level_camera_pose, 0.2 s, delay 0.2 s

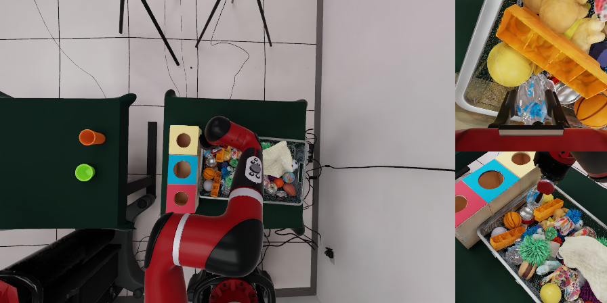R -62 961 20, -18 95 -26, 45 -15 -88, 32. Camera 1036, 2 100 0, 100 -2 0
R485740255482595474545485412032

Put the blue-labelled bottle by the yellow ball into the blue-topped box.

R484740255482595474545485412014
